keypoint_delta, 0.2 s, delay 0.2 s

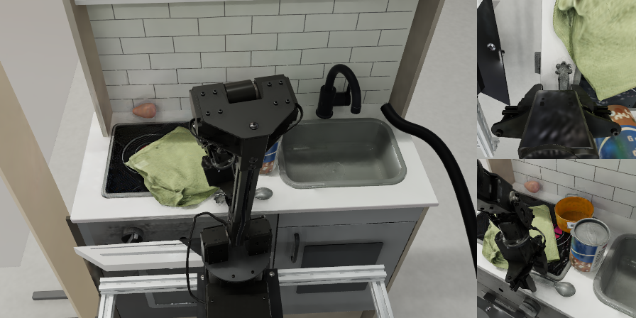R -8 672 535, 17 99 2, -14 1 99, 35. Camera 697, 0 74 68, 100 0 0

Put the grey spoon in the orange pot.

R500504501499500504502499496
